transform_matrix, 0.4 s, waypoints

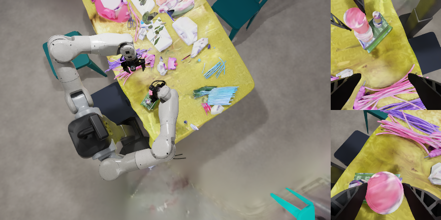R 388 100 170, -25 43 -87, 86 50 0, 57. L 357 268 242, -9 -26 -96, -94 34 0, 82. Camera 324 -162 1429, 6 9 -99, 87 -49 1
right matrix: -0.436 0.864 -0.251 0.388 0.747 0.503 0.434 0.100 0.501 0.002 -0.865 0.170; gripper: 0.057
left matrix: -0.325 -0.941 -0.091 0.357 -0.906 0.338 -0.256 0.268 0.272 -0.001 -0.962 0.242; gripper: 0.082

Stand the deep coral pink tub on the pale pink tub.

right matrix: -0.434 0.865 -0.251 0.389 0.748 0.502 0.434 0.106 0.502 0.001 -0.865 0.152; gripper: 0.047
left matrix: -0.323 -0.942 -0.093 0.357 -0.909 0.336 -0.247 0.268 0.264 0.004 -0.965 0.241
